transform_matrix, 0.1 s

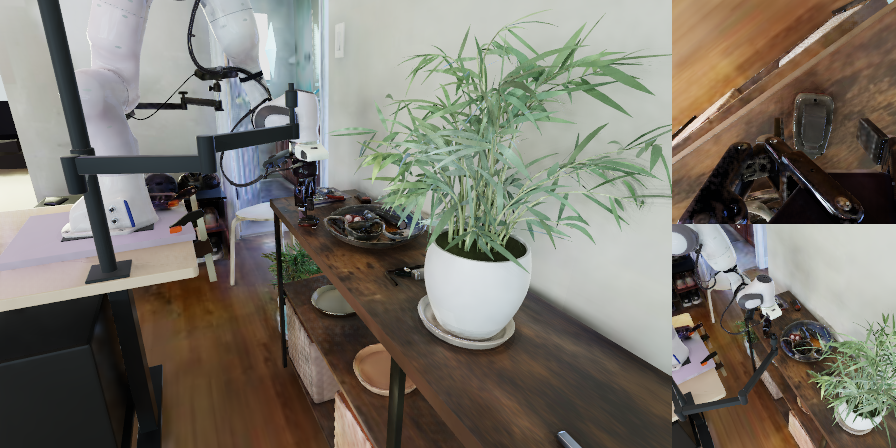R 474 -91 42, 0 1 -100, 60 80 1, 67. Camera 118 -1128 423, 37 86 -36, 92 -40 0
matrix: -0.800 0.600 0.000 0.474 0.600 0.800 0.009 -0.091 0.005 0.008 -1.000 0.042; gripper: 0.067

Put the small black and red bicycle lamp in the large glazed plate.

matrix: -0.807 0.590 -0.004 0.474 0.590 0.807 -0.002 -0.095 0.002 -0.003 -1.000 0.030
